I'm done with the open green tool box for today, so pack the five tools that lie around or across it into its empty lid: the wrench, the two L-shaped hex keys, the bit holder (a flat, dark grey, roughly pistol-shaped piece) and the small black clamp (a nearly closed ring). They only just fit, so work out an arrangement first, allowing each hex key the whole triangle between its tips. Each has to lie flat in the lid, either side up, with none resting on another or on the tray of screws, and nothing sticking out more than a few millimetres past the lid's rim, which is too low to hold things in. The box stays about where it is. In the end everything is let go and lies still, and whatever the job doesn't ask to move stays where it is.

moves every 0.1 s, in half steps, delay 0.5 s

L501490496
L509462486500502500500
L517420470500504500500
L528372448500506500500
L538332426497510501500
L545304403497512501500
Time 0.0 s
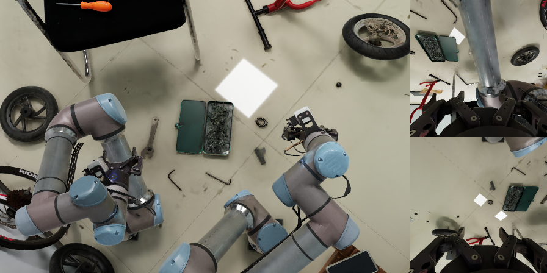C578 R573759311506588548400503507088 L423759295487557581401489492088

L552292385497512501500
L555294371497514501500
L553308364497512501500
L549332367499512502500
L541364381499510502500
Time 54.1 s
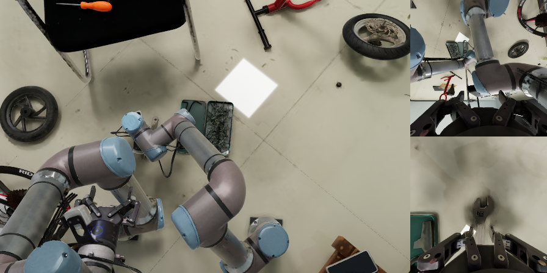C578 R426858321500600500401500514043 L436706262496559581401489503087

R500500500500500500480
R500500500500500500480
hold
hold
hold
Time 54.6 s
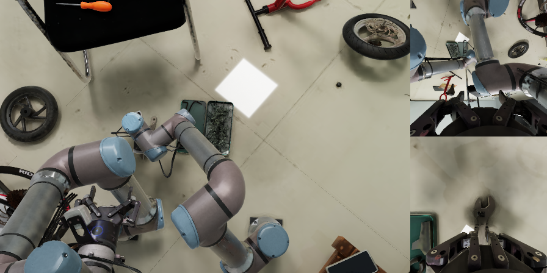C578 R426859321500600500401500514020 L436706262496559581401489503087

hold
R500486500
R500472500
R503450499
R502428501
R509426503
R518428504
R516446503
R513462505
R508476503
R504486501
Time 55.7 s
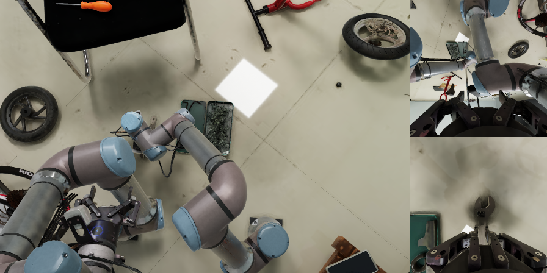C578 R426855321500600500401500514020 L436706262496559581401489503087

R502490501
R500494500
R500494500
hold
hold
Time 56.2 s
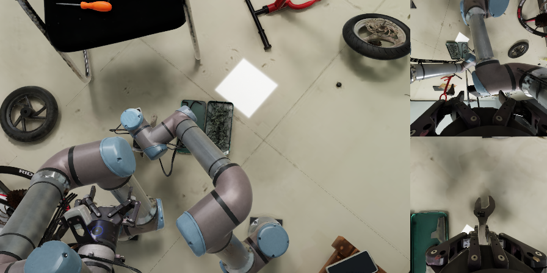C578 R428848321500600500401500514020 L436706262496559581401489503087

hold
hold
hold
R530500512
R607500534500502500490
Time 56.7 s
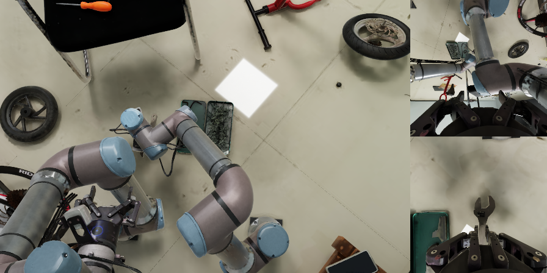C578 R428847321500600500401500514020 L436706262496559581401489503087

R702500552500506500490
R784502554500508500490
R746502541500508500490
R752506522500508500490
R706508504500508500490
R649508498
R594506496
R552504497
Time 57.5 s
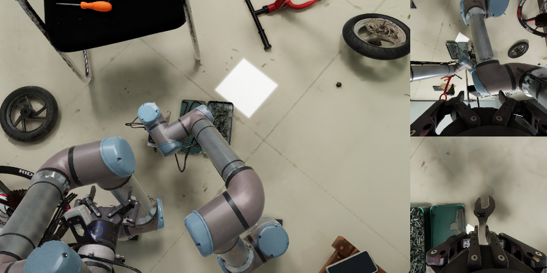C578 R448847327500600500401500516020 L436706262496559581401489503087

R524502498
R511502499
R504502499
hold
hold
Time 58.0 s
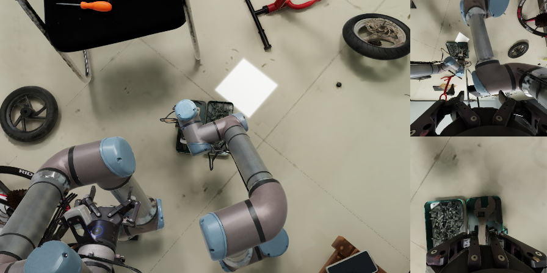C578 R476847328500600500402500519020 L436706262496559581401489503087

hold
hold
R500512500
R500524500
R500536500
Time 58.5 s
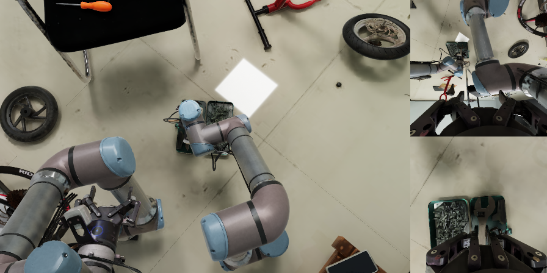C578 R478848328500600500402500520020 L436706262496559581401489503087

R500544500
R500548500
R500540500
R501530498
R501520498
R501510498500500500514
R500506500500500500507
R500502500500500500507
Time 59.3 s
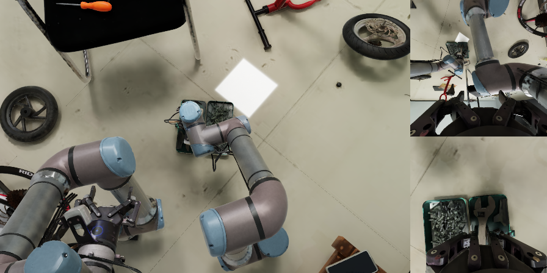C578 R478852328500600500402500520020 L436706262496559581401489503087

R500500500500500500507
R500486500
R500474500
R500444500
R499414502
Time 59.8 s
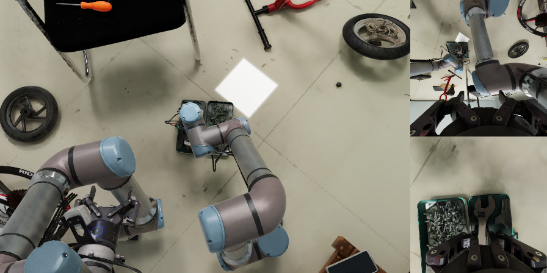C578 R478855328500600500402500520024 L436706262496559581401489503087

R500378500500500500540
R500350500500500500540
R500340500500500500540
R500338500500500500540
R500376500500500500540
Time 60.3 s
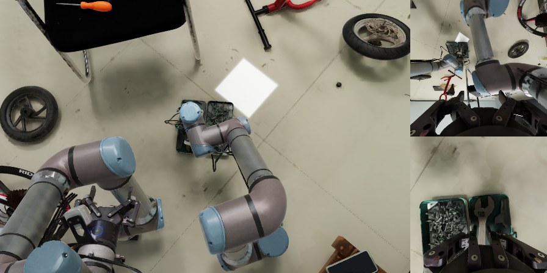C578 R478853328500600500402500520027 L436706262496559581401489503087

R501416498500500500530
R501450498500500500520
R500474500500500500519
R500484500500500500505
R500490500
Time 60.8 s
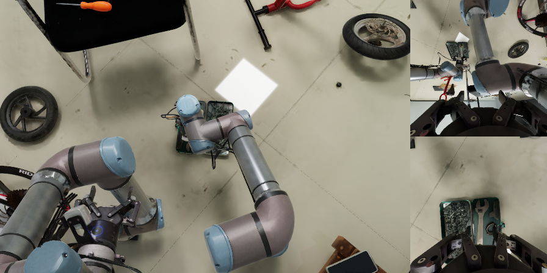C578 R478833328500600500402500520063 L436706262496559581401489503087

R500494500
hold
hold
hold
hold
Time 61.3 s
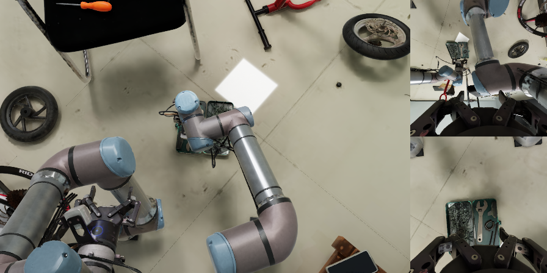C578 R478825328500600500402500520088 L436706262496559581401489503087

hold
hold
hold
hold
hold
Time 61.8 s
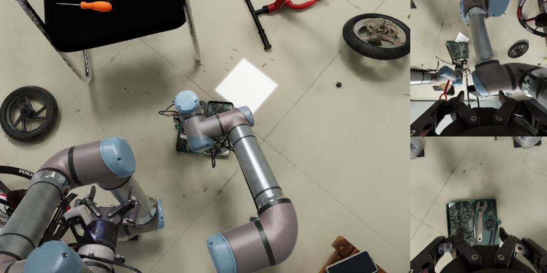C578 R478824328500600500402500520088 L436706262496559581401489503087

hold
hold
hold
hold
hold
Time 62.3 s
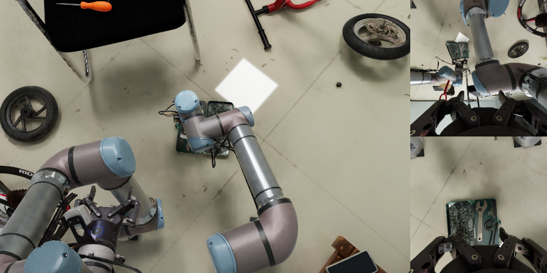C578 R478824328500600500402500520088 L436706262496559581401489503087

hold
hold
hold
hold
hold
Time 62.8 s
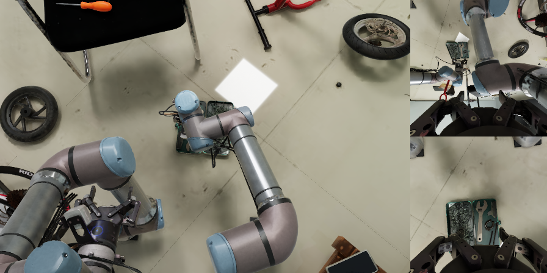C578 R478824328500600500402500520088 L436706262496559581401489503087

done
